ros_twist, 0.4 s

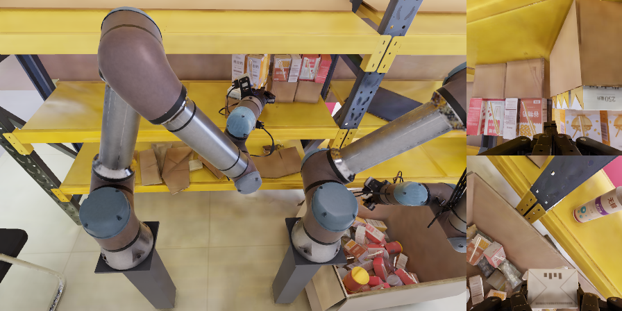R 239 -644 -222, 52 -15 -84, 60 -64 49, 51. L 477 -157 161, 92 -34 -21, 35 94 0, 1. Camera -334 -3 660, 68 -4 -73, -4 -100 2

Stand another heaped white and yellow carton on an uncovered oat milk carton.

right_twist: {linear: {x: 0.019, y: 0.208, z: 0.194}, angular: {x: 0.19, y: 0.18, z: 0.51}}
right_gripper: {position: 0.030}
left_twist: {linear: {x: -0.127, y: 0.008, z: -0.022}, angular: {x: -0.58, y: 0.54, z: -0.26}}
left_gripper: {position: 0.041}
